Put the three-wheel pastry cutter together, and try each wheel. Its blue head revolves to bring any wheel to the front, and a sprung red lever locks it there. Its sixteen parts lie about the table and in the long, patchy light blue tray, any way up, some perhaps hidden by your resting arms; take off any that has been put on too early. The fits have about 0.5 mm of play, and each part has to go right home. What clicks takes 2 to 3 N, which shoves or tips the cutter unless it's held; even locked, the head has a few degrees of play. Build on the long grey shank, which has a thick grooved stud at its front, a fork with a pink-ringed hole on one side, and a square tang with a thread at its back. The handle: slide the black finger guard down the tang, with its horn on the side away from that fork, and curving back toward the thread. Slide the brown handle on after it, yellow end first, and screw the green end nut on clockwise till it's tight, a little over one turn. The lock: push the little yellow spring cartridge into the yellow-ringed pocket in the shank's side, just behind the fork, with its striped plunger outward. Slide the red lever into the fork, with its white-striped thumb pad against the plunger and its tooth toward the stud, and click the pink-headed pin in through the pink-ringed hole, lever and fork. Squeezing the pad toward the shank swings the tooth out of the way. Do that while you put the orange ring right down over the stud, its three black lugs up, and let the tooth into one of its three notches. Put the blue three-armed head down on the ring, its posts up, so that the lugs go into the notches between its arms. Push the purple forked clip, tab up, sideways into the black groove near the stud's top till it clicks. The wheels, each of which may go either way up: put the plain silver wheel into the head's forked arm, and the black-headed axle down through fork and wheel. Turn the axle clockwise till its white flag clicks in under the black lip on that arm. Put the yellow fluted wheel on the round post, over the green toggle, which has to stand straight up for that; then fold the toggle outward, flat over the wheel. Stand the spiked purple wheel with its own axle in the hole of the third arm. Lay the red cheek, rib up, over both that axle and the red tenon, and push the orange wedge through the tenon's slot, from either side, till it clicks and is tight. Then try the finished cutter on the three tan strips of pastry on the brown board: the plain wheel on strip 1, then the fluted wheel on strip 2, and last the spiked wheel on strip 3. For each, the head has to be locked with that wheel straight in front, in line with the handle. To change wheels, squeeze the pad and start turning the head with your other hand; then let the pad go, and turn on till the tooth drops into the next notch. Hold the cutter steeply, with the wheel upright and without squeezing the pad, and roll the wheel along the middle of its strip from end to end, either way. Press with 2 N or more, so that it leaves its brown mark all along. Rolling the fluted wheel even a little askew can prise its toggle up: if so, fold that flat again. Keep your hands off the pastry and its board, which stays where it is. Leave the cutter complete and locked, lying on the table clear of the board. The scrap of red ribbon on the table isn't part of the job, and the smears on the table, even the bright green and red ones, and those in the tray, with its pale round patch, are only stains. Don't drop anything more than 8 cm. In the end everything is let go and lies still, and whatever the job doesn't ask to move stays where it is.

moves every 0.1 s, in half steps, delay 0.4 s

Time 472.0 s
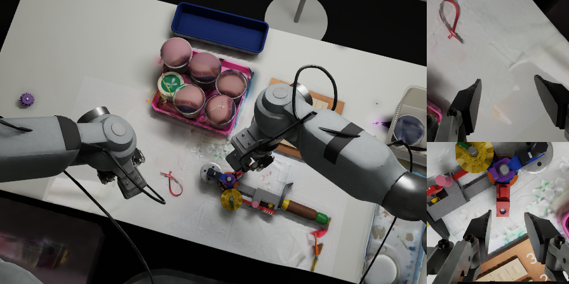C577 R518804308487599489439501579037e590697262 L440794304491599504420495440054e380664279

L376510573507456505500
L376514573507456505500
L382522578509456504500
Re500490508 L386530581509456504500
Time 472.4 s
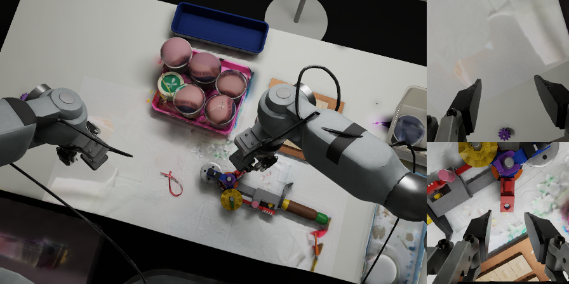C577 R518804308488599489439501579037e590697262 L417795317487599504444496417054e375660272

Re500488508 L404546586507456505500
L415558590507456505500
L422568594509456504500
L422574594509456506500
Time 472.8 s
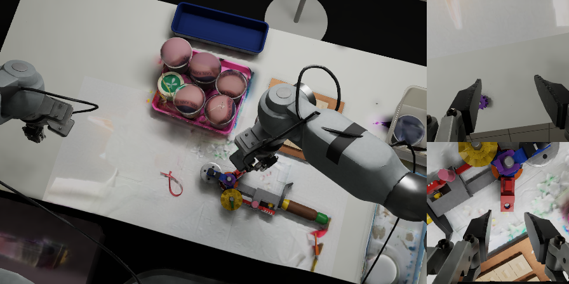C577 R518805308487599489439501579037e590697262 L395799331484599505472500404054e376662273

L447546556505474505500
L471514518503490503500
L487500499
hold
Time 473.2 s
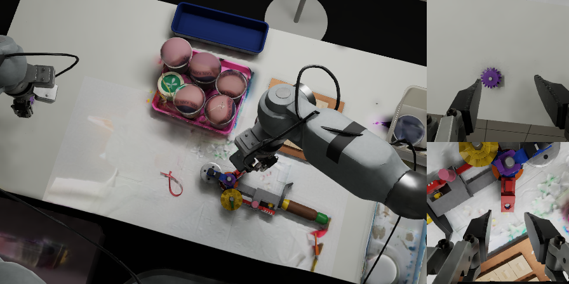C577 R518805308488599489439501579037e590696263 L382812350481598505502505400054e384671281

hold
hold
hold
hold
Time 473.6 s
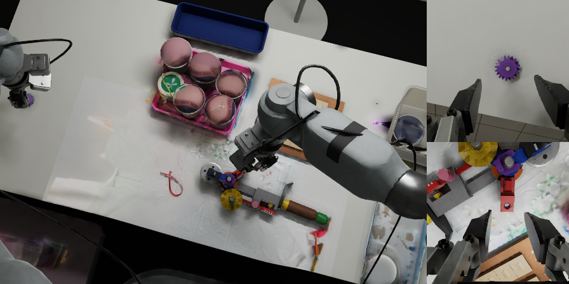C577 R518804308488599489439501579037e590696263 L378814352479598505506507400054e388676284

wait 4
R495520497502498498500 L494518499498500500500
R491534494 L489534498496500501500
R489540488 L487540499
R496528491500500498500 L487526499496498501500
R499522494 L487520499
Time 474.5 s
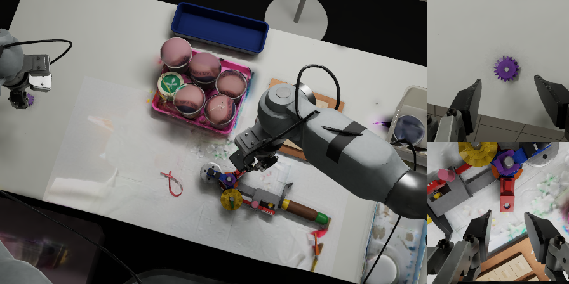C577 R518805309488599490439501579037e590696263 L378815352480598505507506400054e390677285

R497520497 L492518502
R499522494 L496520501
R499520494 L497516503
R499518494 L496514501
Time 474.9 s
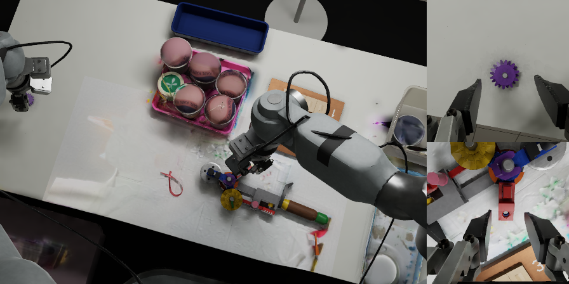C577 R516811308489599490438501579037e587699263 L376822352480598502507504400054e394683287

R499516494 L496514501
R499514496 L498512500
R499512496 L500510502
R499508496 L500506502
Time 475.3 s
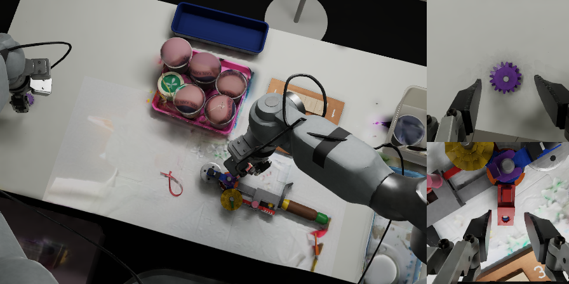C577 R516815307489599490439501579037e585700263 L375825351479598502507504400054e397686287

R499504496e498510492 L502504502
R499504496
R499502494
hold
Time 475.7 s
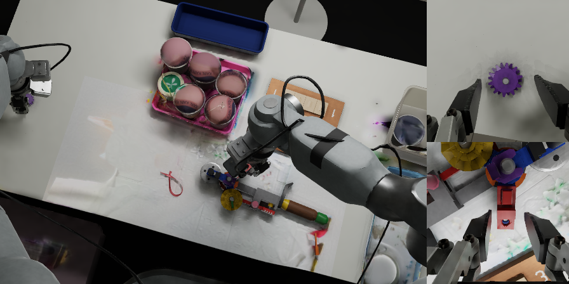C577 R516816307489599490438501579037e584701263 L375826351479598502507504400054e398687287

hold
hold
hold
R497500497
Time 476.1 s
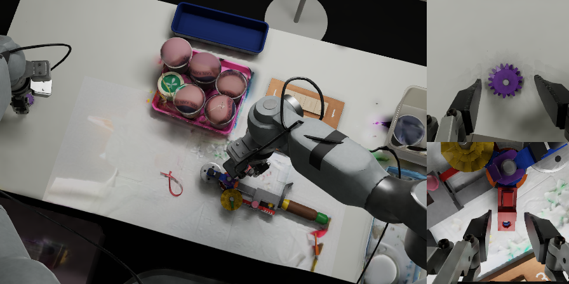C577 R516817307489599490438501579037e584702262 L375827352479598502507504400054e398687287

R497502497
R498502498502500500463 L500500500500500500460
R498500498502500500463 L500500500500500500460
R498500498500500500474 L500500500500500500460
R500500498500500500483 L500500500500500500466
R500500500500500500483 L500500500500500500466
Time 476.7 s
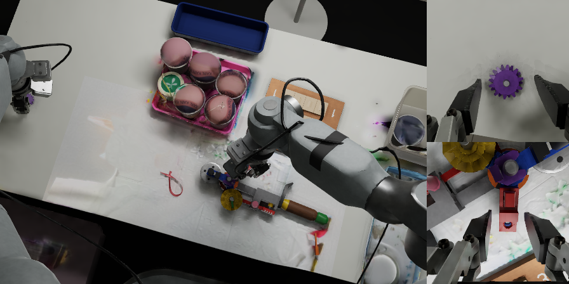C577 R515817307489599490438501579026e584702262 L375827352479598502507504400045e399687288

R500500498500500500483 L500500500500500500466
R500502500
R500502500
R500502500
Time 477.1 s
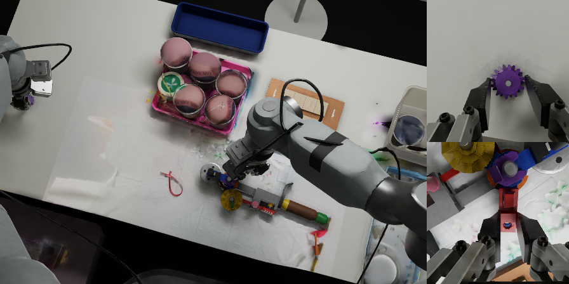C577 R515817307489599491438501579018e584702262 L375827352479598502507504400035e398687287

hold
R498498500508500490490 L500490500
R500494500518500478490 L500480500
R495484495513498485490 L498472500
R492476493 L498472498
R502472502 L500474498
R501472504 L500474498
R501472504 L500474498
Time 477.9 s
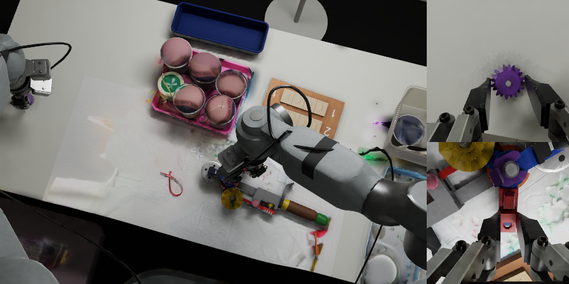C577 R515815306499600498438501579018e584701263 L375823352480598503507504400035e396684287

R500472502 L500472498
R498480502 L500482498
R498490502 L498494498
R500496502
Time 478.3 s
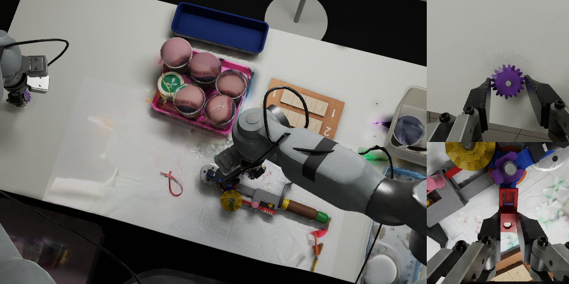C577 R515811306499600498438501579018e585700263 L375819352480598503507504400035e393681286

L497500497
hold
hold
hold
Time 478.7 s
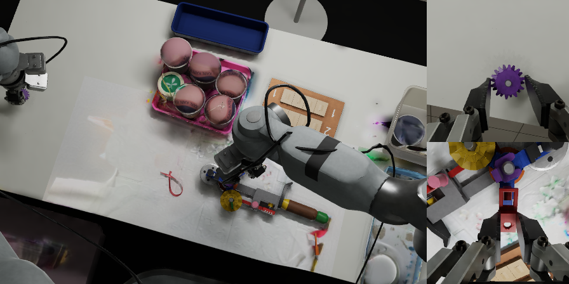C577 R515809306499600498438500579018e591698260 L375817352480598503507504400035e389677285

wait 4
R543498489503500516490 L544476487503492497490
R587496477509500531490 L590454473507484492490
R624500468509502535490 L630450468509484486490
R604496462508500537490 L638458469509486484490
R601494464508500537490 L638468465507486486490
R607496467508500537490e576476388 L637476463507486486490
R566500476505500522490e538490431 L640486458507486486490
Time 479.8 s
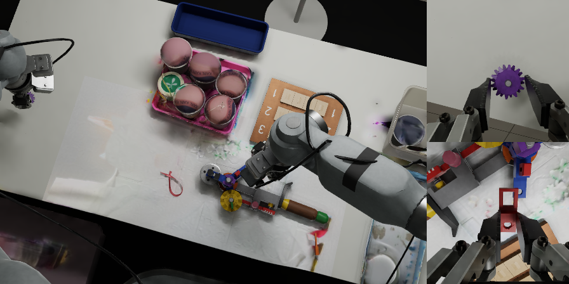C577 R533808303478598504440483578018e607694247 L390809346483598505519508402035e384673281

R529508490 L634490457505486487490e507488515
R486500501 L634494459505486487490e530460553
R494500499 L629494462506488491490
R497502497 L622496460505490493490
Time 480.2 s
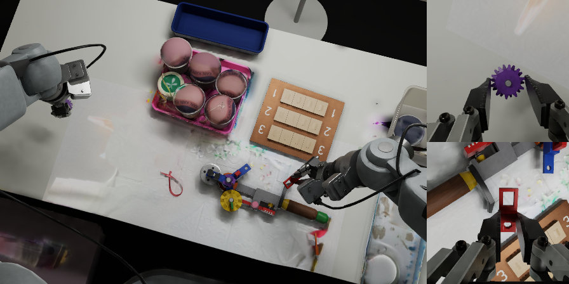C577 R551807298461592508445469578018e620690232 L413805340489599508530511405035e382669280

R497502497 L624498457504488491490e544496546
L628498459504486489490e545510539
L628498459504486489490
L630500458504486489490
